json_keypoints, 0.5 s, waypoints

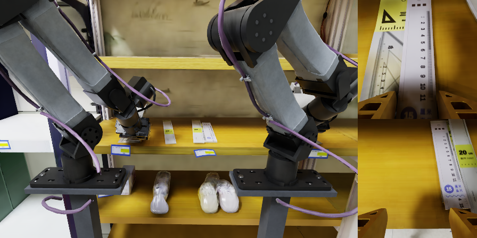R 186 -341 63, 79 0 -62, 0 -100 0, 55. L 230 143 18, 74 2 -67, -4 -100 -7, 35. Camera -414 -8 282, 95 2 -31, 2 -100 0
{"right": {"points": [91.4, -340.2, 137.3, 185.8, -303.0, 63.1, 185.4, -378.1, 62.9]}, "left": {"points": [140.8, 141.2, 98.5, 229.0, 116.2, 16.4, 231.1, 170.6, 20.2]}}

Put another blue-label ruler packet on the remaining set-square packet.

{"right": {"points": [91.4, -340.2, 137.2, 185.8, -302.4, 63.0, 185.3, -378.6, 62.8]}, "left": {"points": [145.0, 139.0, 102.8, 238.5, 116.6, 26.7, 239.5, 166.8, 29.7]}}
